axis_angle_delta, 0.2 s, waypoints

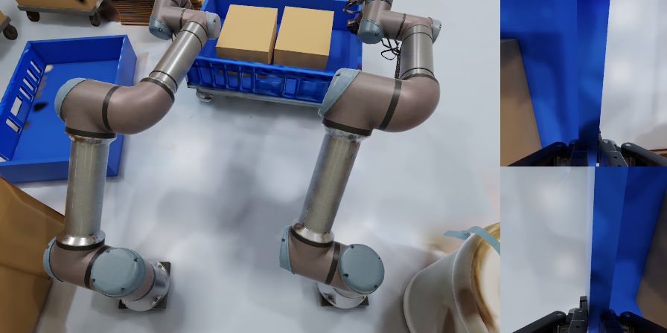R 885 -467 222, 43 -8 -90, 20 98 1, 9. L 928 186 222, 42 -9 -90, 21 98 0, 10. Camera -150 -43 1012, 49 1 -87, -1 -100 -2

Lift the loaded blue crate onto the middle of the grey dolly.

right position: -2.5 -1.0 0.2; rotation: -0.12 0.13 -0.98 2.1; gripper: 0.0
left position: -0.3 -0.5 0.3; rotation: 0.00 0.00 -1.00 1.9; gripper: 0.0
